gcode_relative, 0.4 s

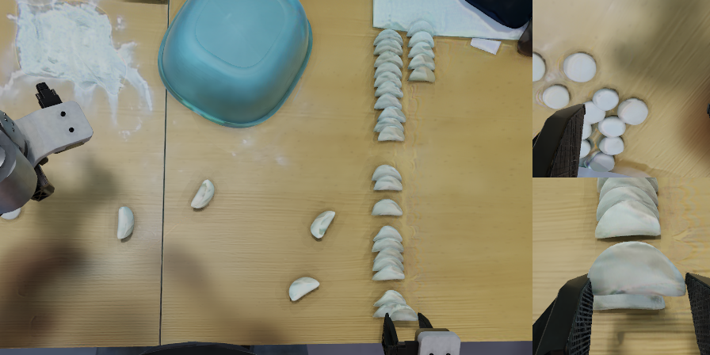R 86 -265 57, 78 0 -62, -1 -100 -1, 40. L 272 205 111, 0 -2 -100, -86 -51 1, 56. Camera 135 4 865, 17 -10 -98, 0 -99 10

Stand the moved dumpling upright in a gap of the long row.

T1 G91 G1 X27.9 Y0.5 Z-7.2 A-0.1 B0.0 C0.1 S38.6
T2 G91 G1 X0.0 Y0.0 Z0.0 A0.0 B0.0 C0.0 S56.5
